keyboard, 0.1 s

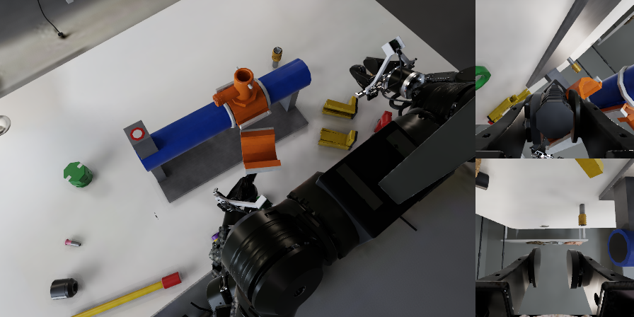R 304 687 520, -48 42 77, -85 0 -53, 35. L 22 783 244, 21 34 92, -67 -64 39, 23. Camera 852, 0 93 37, 100 0 0

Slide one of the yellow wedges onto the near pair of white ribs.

R> s1 L> f3 w9 q1 l1 x14
